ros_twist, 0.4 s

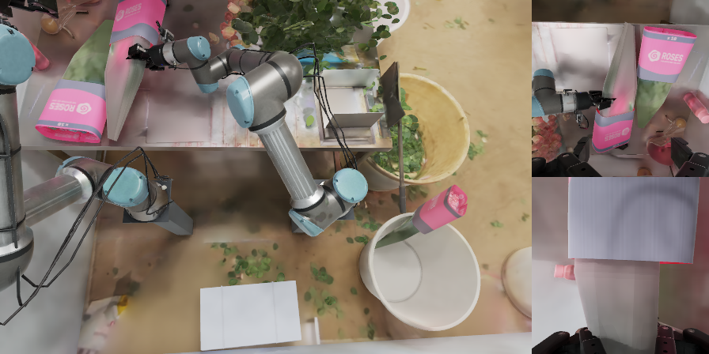R 510 408 136, 14 89 -43, 8 -45 -89, 52. L 290 443 564, 48 2 -88, -2 100 1, 88. Camera -248 -8 1097, 30 -7 -95, -3 -100 7

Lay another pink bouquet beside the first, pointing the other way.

right_twist: {linear: {x: -0.001, y: 0.018, z: -0.076}, angular: {x: -0.02, y: 0.00, z: 0.02}}
right_gripper: {position: 0.013}
left_twist: {linear: {x: 0.000, y: 0.000, z: 0.000}, angular: {x: 0.00, y: 0.00, z: 0.00}}
left_gripper: {position: 0.088}
